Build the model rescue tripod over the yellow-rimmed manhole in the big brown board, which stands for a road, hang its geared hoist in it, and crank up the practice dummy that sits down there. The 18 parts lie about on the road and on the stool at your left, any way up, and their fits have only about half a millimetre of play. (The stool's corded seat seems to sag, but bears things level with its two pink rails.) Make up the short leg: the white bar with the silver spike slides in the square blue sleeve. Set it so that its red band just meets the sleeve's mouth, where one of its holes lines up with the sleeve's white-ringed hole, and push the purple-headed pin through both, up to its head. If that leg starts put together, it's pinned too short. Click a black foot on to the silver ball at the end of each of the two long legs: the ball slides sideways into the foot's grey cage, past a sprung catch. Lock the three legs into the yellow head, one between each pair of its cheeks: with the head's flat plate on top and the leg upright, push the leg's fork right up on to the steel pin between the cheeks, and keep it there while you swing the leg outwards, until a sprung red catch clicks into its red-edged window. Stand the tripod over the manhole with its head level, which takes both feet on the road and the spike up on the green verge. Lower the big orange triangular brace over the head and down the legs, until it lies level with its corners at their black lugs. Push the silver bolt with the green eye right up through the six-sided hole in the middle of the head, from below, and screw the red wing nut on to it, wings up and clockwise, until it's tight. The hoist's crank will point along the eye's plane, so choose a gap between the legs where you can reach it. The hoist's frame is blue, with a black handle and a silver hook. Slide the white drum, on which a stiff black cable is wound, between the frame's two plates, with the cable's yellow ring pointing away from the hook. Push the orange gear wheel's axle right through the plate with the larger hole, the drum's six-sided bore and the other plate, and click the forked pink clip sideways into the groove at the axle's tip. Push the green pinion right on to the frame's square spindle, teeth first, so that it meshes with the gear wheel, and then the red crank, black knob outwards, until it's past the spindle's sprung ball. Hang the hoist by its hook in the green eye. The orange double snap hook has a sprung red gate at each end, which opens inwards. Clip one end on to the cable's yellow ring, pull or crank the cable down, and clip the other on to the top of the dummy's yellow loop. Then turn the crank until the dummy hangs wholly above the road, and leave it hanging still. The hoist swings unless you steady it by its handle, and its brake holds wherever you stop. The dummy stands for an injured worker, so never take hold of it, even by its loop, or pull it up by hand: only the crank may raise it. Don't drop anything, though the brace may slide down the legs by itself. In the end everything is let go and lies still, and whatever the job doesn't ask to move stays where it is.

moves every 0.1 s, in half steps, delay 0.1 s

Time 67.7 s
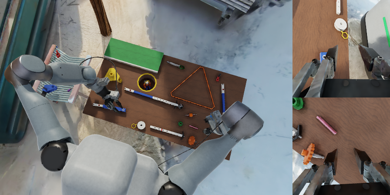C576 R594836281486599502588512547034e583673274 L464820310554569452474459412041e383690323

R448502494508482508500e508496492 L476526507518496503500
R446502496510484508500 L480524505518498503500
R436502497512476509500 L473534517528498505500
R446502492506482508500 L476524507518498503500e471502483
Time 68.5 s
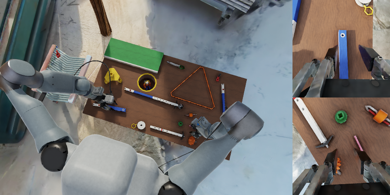C576 R572836280473596510568512572034e583674275 L454832316551583479480488403041e374689318

R436504497512474509500 L471538515528496505500
R446504492506482508500 L476528501516498503500
R448504494508482508500 L490512490
R438502497512474509500e506514500
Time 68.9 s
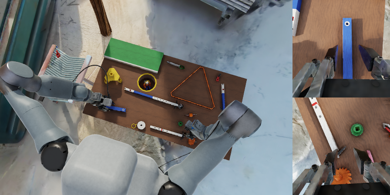C576 R562837280466593513556508583034e583676276 L450837319550586490482500402041e372691317

R448502492506482508500e512512493
R454502498508486508500
R452504498510482508500
R448504494508482508500
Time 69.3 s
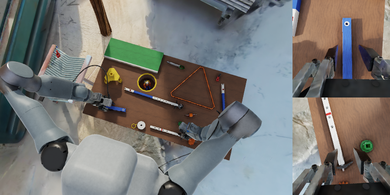C576 R550837280458590514541505591034e584678275 L450837318550586490482500402041e372691317

R470502495504488504500e510508494
R476502497504490504500e513506487
R476502499504492504500
R474502499504492502500
